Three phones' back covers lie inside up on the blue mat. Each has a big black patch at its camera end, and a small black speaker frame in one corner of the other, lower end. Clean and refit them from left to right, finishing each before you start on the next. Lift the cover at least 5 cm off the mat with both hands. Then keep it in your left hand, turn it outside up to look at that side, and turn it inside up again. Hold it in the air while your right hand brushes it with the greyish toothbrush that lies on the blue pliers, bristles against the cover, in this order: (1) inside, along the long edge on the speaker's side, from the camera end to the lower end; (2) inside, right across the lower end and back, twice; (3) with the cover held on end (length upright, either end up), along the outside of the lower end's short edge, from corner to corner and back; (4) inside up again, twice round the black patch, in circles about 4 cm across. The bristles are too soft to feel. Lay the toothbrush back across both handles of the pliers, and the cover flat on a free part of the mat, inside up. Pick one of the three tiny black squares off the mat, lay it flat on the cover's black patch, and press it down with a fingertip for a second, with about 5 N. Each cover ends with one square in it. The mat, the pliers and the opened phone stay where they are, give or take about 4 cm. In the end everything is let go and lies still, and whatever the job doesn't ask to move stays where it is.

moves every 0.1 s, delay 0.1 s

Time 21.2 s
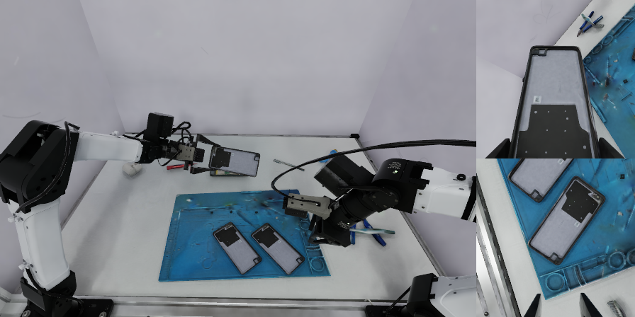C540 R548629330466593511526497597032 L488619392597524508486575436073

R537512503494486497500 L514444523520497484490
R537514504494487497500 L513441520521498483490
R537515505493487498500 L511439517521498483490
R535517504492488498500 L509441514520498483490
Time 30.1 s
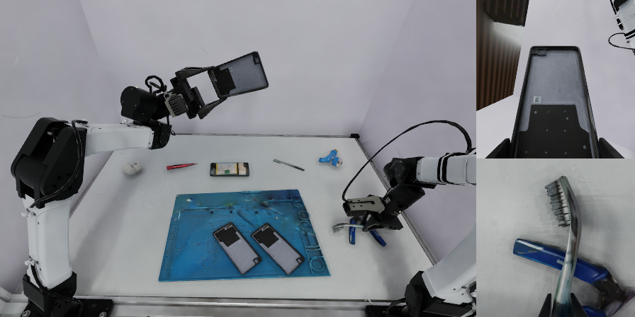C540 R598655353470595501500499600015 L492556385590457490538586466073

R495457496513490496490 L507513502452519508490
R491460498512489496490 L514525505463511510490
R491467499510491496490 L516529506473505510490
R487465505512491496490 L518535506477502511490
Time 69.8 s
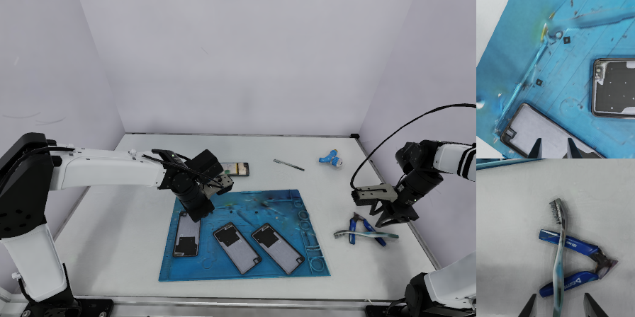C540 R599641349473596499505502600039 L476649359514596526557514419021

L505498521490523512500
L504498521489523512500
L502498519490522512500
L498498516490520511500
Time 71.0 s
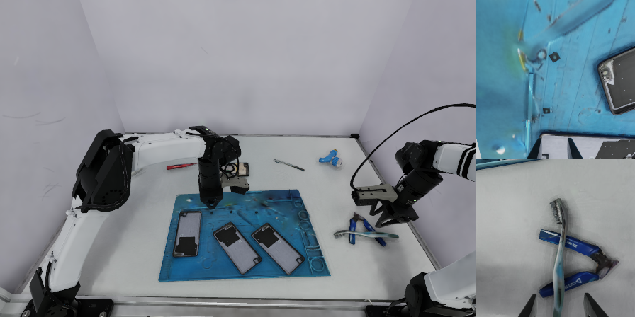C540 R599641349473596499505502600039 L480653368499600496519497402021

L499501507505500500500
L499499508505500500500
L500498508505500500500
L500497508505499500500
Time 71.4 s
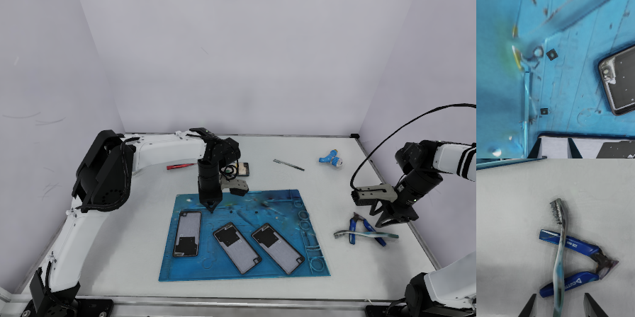C540 R599641349473596499505502600039 L479654368498600496519496402021

L500497508505499500500
L500497507505499500500
L499497506505499501500
L498497505504499501500
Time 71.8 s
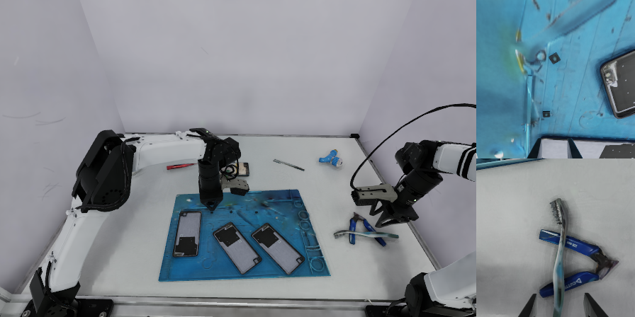C540 R599641349473596499505502600039 L480654368499600497519497402021

L499495504
L499495502
L500495500
L501495500
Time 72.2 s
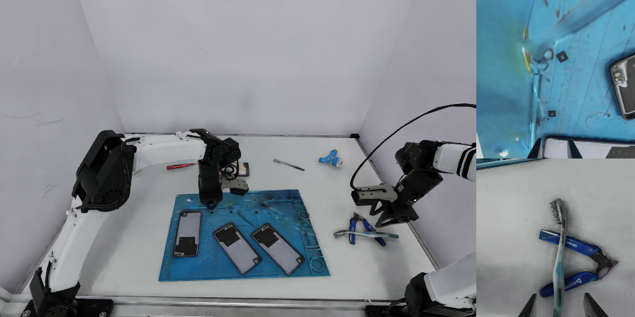C540 R599641349473596499505502600039 L479655370498600500519500402021

L501495500
L501495500
L501495500
L501495500
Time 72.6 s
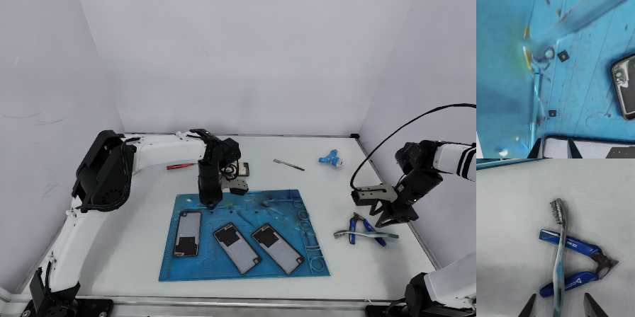C540 R599641349473596499505502600039 L479654370498600500519500402021

L500497500
hold
hold
hold
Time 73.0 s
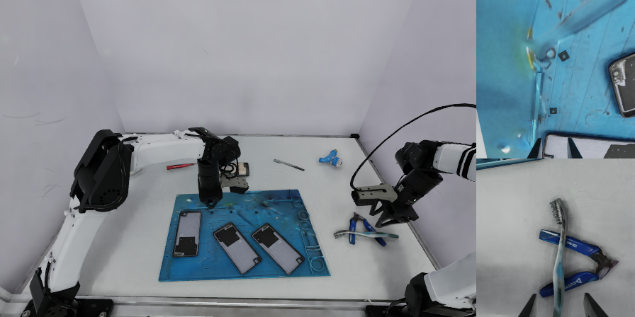C540 R599641349473596499505502600039 L479653370498600501519501402021

hold
L501511501500499499500
L502519503500498499500
L503524504501497499500
L505524506501496498500
L505521506501497498500
L503522504
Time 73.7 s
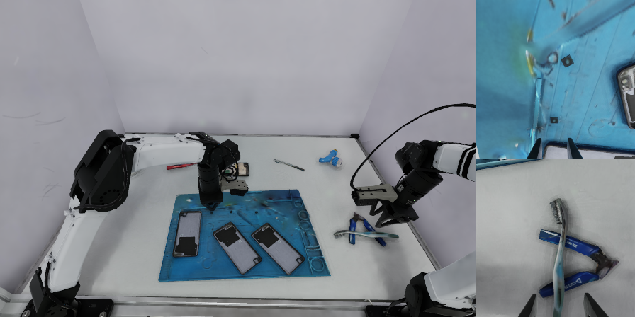C540 R599641349473596499505502600039 L480657370500600502521502402021

L501523502
L499524501
L499521501
L498520500498500502500
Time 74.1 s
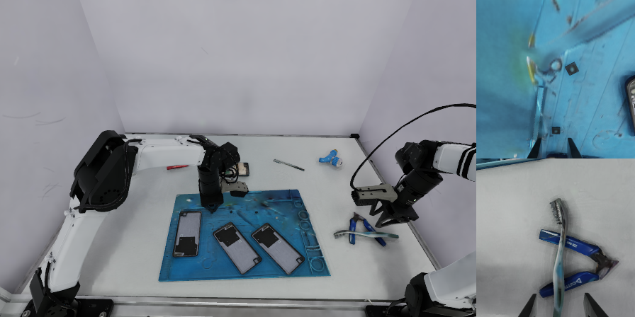C540 R599641349473596499505502600039 L480659371501600503522503403021

L497520498497500502500
L495522497497500503500
L495522496496500503500
L496520497497500503500
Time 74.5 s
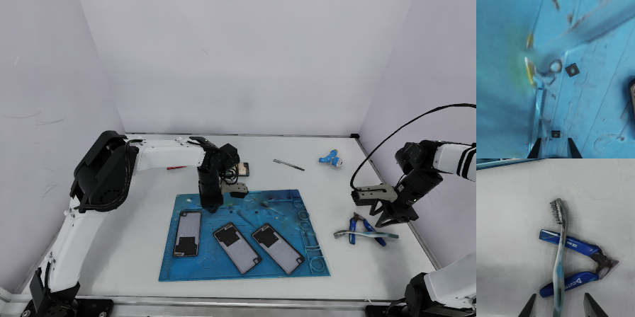C540 R599641349473596499505502600039 L480661370501600503522503403021

L498518499497500502500
L497518499497500502500
L497518499497500502500
L497518499497500503500
L497517498497500502500
L498513499
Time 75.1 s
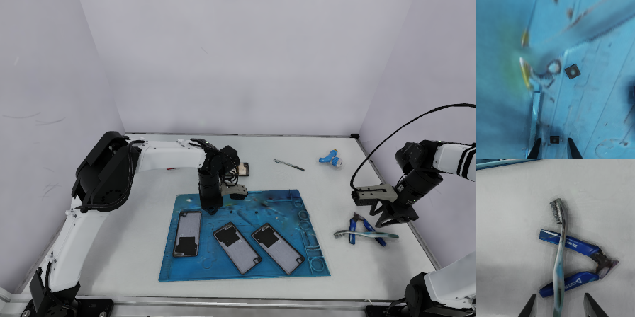C540 R599641349473596499505502600039 L480663370500600502522502402021

L498508500
L498508499
L499508499
L499507499
L499507500
L499507500
L499507500
L499507499
L499507499
L499507500
L498507500500500502485
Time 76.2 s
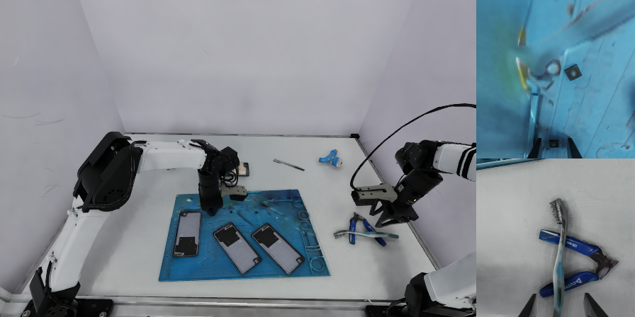C540 R599641349473596499505502600039 L479663370500600501522501403021

L499507499500500502485
L498507499499500502492
L500500500500500500500
hold
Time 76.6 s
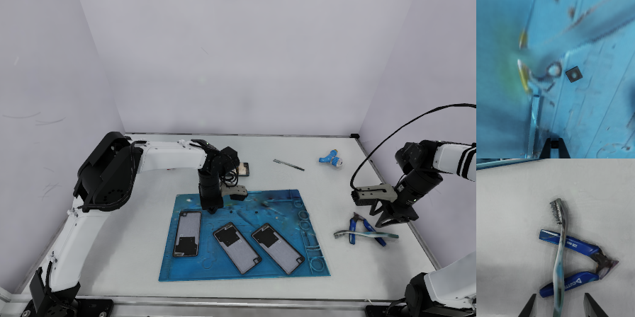C540 R599641349473596499505502600039 L480663370500600501522501403007

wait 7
L498493498499500502500
L495485496498499504500
L492473488499498502500
L489461480501496500500
L484460468502496498500
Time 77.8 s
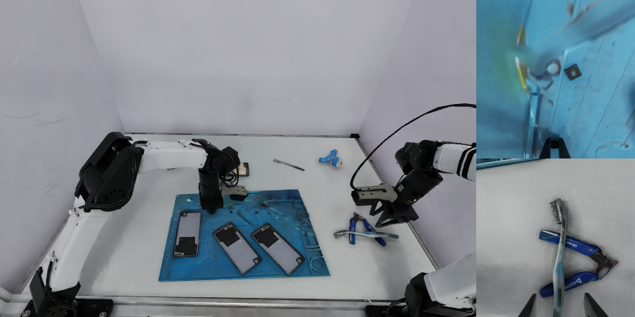C540 R599641349473596499505502600039 L479663369498600500523500403007

L480459460504496497500
L488462466505497495500
L493469467506498495500
L494477468506498495500
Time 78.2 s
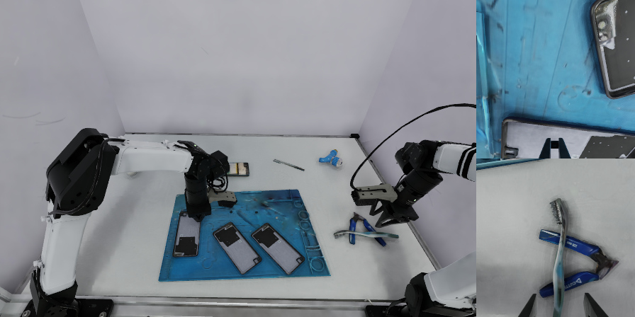C540 R599641349473596499505502600039 L470657358496600497527499404007

L490483466504498496500
L490486468504498495500
L495488475506497494500
L498491479506497494500
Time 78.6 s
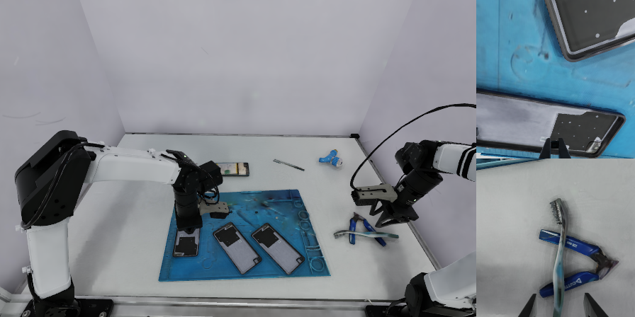C540 R599641349473596499505502600039 L464658347495600497528499404007

L502491485505498494500
L507494494505499495500
L509495500505500495500
L509497502505500495500
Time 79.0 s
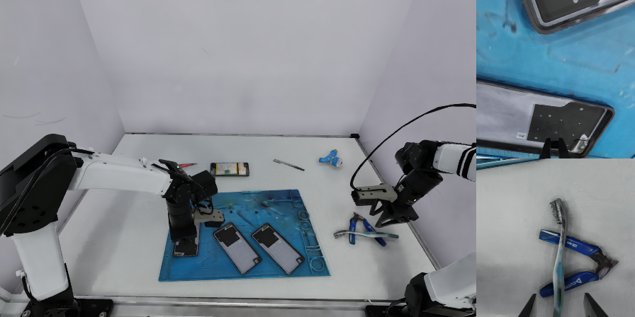C540 R599641349473596499505502600039 L462660342496600498530499405007

L508498501504501496500
L507498500503501497500
L506497499502501498500
L504499497
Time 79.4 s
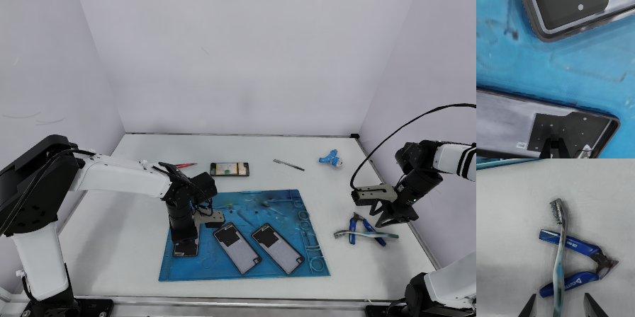C540 R599641349473596499505502600039 L463662342498600500531500405007

L501501495500501500500
L501499495
L502498496
L502498496
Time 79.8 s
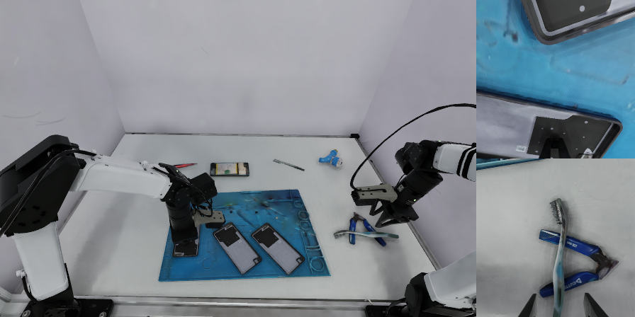C540 R599641349473596499505502600039 L463662342499600500531500405007

L502498496
L502498496
L502498496
L502498496
L502498496
L502498496
L502498496
L501498496
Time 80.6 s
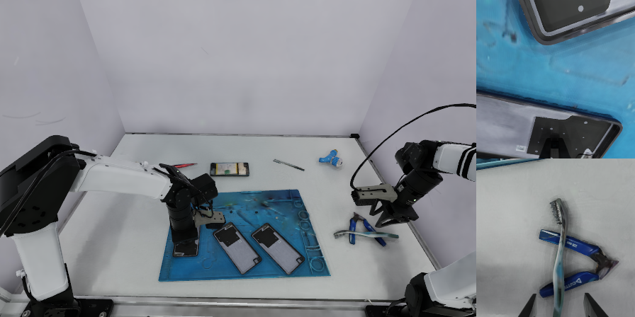C540 R599641349473596499505502600039 L463662342498600501530502405007

L501498497
L501498497
L501498497
L501498497
L501498497
L500498498
L500499499
L499498500
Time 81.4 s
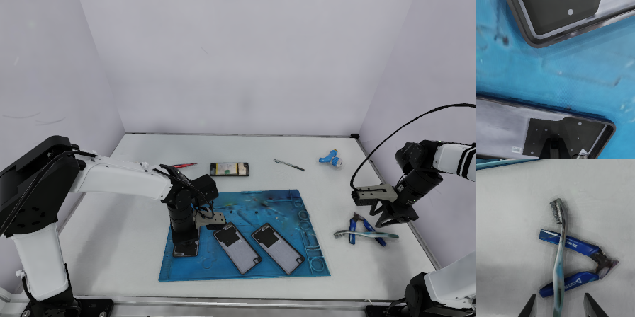C540 R599641349473596499505502600039 L464662341499600500530501404007

L499498501
L499499501
L499499502
L499499502
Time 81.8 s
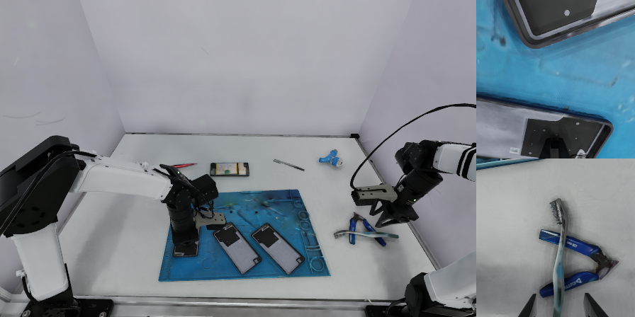C540 R599641349473596499505502600039 L464662341499600499530500404007

L499499502
L499499502
L499499503502500500513
L499499503502500500512
L499499503501500501509
L500499503
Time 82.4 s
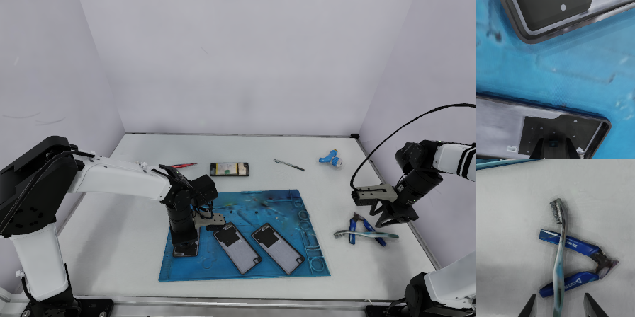C540 R599641349473596499505502600039 L463662340499600499530499404018

L500499503
L501499504
L504487504502500499500
L506476504503500498500
L507476509506500497500
L508481512508500496500
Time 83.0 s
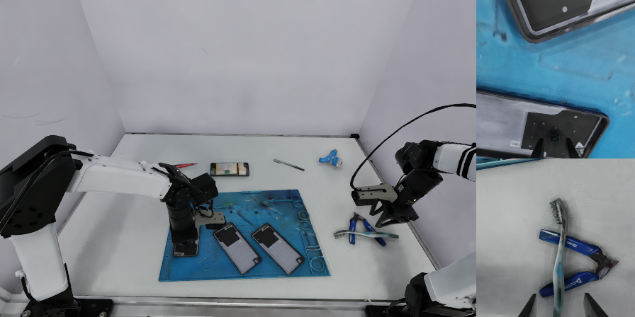C540 R599641349473596499505502600039 L464660341499600500530500405018

L504493508506500498500
L502502504503500500500
L501506501501500501500
L500508500
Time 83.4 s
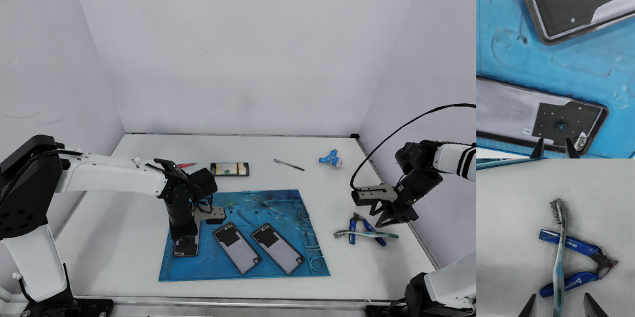C540 R599641349473596499505502600039 L464657342500600504530504405018

L499511498499500501500
L498513497498500502500
L498513497
L499512498
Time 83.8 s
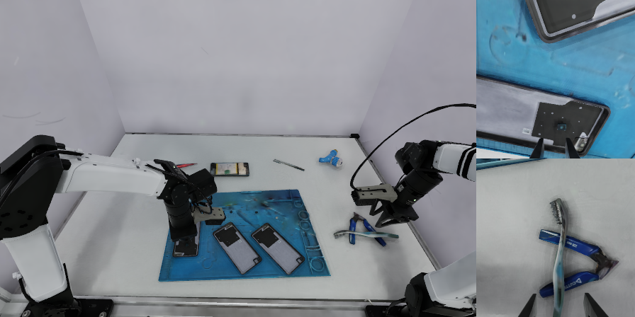C540 R599641349473596499505502600039 L463657342499600504530504405018

L500511498
L500510498
L501510499
L500508499
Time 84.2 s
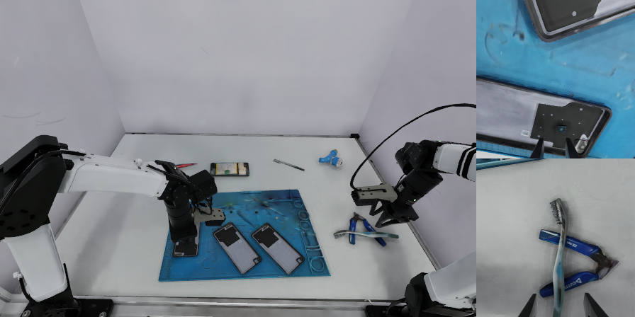C540 R599641349473596499505502600039 L463659342498600503530503405018

L501505499
L501501499
hold
hold
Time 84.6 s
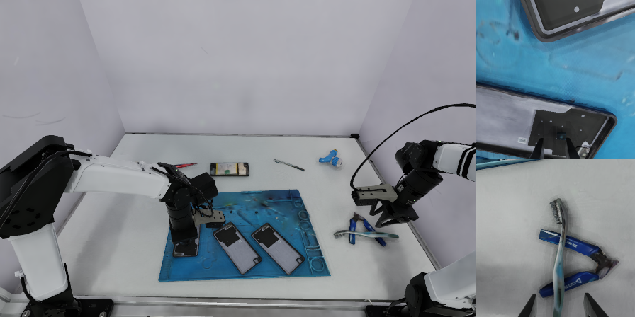C540 R599641349473596499505502600039 L463660342498600502530503405018

hold
L502500500500501500489
L503501501501500500489
L504504502501500499493
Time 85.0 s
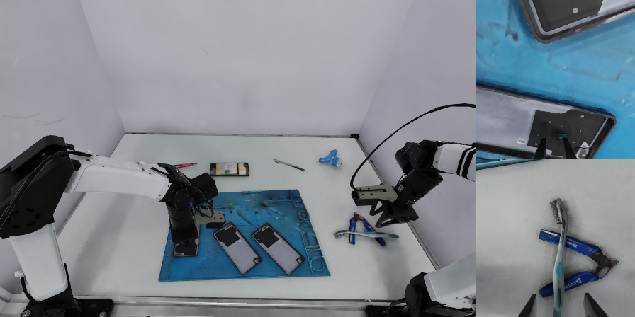C540 R599641349473596499505502600039 L463661342498600503530503405010

L504506503
L503506503
L499506501
L497506499
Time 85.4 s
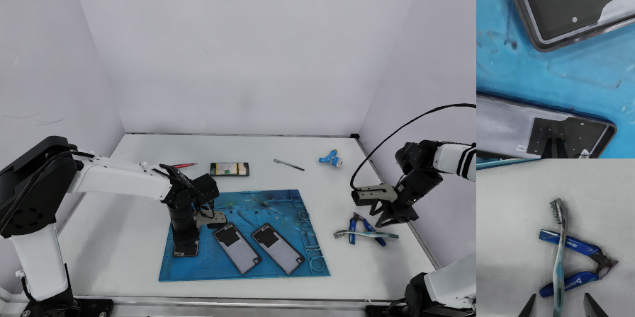C540 R599641349473596499505502600039 L464662342499600503530503405004

L494507497
L493508496499500501500
L493508496
L493508496498500503500
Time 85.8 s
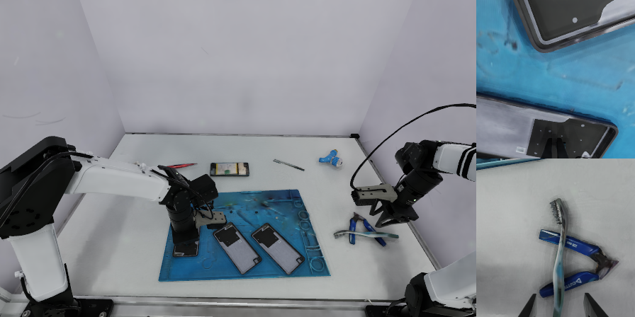C540 R599641349473596499505502600039 L464662342500600504530504405004

L492508496498500503500
L493508496498500503500
L493508496498500503500
L493508496498500503500
L493508496498500503500
L493508496498500503500
L493508496498500503500
L493508496498500503500
L493508496498500502500
L493508495498500503500
L493508496498500503500
L493508496498500503500
L493508496498500503500
L493508495498500503500
L493508495498500503500
L493508495498500503500
L493508495498500503500
L493508495498500503500
L493508495498500502500
L493508495498500503500
L493508495498500503500
R486500497500506503500 L497501498498501502500
R471500494501512505500 L502493500
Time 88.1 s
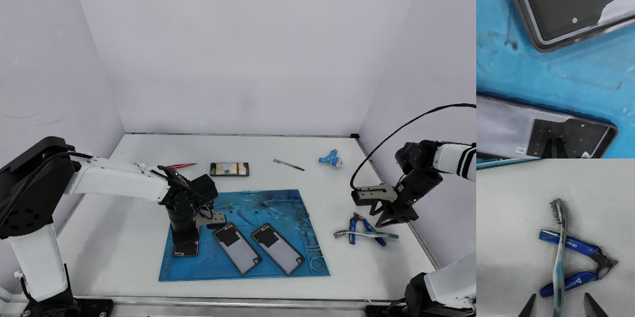C540 R599641349473596499505502600039 L464662342500600505530504405004

R468500493501513506500 L503492501
R460496492502517508500 L506486503499501500500
R458493496503521509500 L507481504501502498500
R467496498502518508500 L505483503501502498500
